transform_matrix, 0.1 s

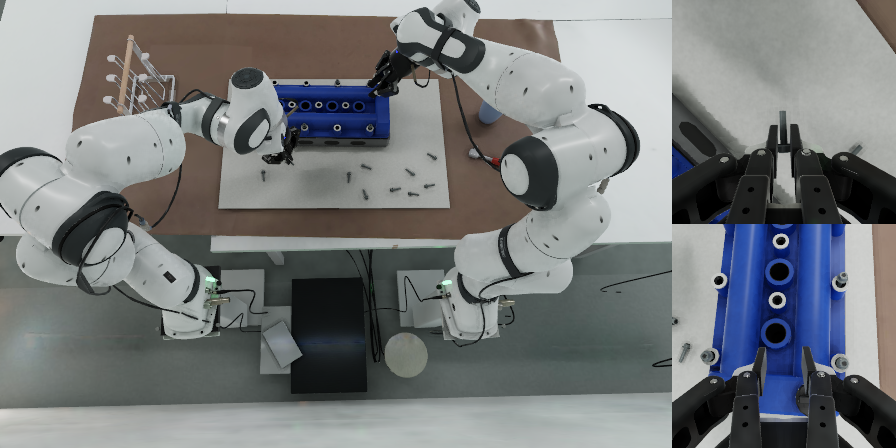R 521 -124 154, -7 55 -83, 100 4 -6, 34. L 339 122 79, -7 -12 -99, -75 66 -3, 12. Camera -181 -22 1149, 29 0 -96, 0 -100 0
right matrix: -0.003 0.997 -0.074 0.521 0.832 0.043 0.552 -0.124 0.554 -0.060 -0.830 0.154; gripper: 0.034
left matrix: -0.659 -0.749 -0.066 0.339 -0.740 0.662 -0.123 0.122 0.136 -0.033 -0.990 0.079; gripper: 0.012

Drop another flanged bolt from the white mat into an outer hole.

right matrix: 0.126 0.992 -0.001 0.493 0.854 -0.108 0.509 -0.160 0.505 -0.065 -0.861 0.154; gripper: 0.033
left matrix: -0.672 -0.739 0.043 0.344 -0.740 0.672 -0.009 0.136 -0.023 -0.038 -0.999 0.103; gripper: 0.000
